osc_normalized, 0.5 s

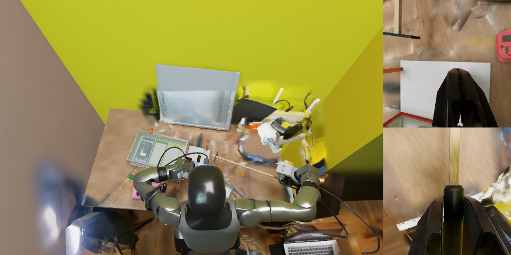R 160 -373 111, 10 23 -97, 90 -44 -1, 18. L 235 5 82, 14 -52 -84, -92 26 -31, 0. Camera -143 41 1156, 50 1 -87, -3 -100 -2

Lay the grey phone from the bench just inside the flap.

[0.000, 0.000, 0.000, 0.000, 0.000, 0.000, 1.00, -0.078, -0.075, -0.029, 0.105, -0.085, -0.320, 1.00]
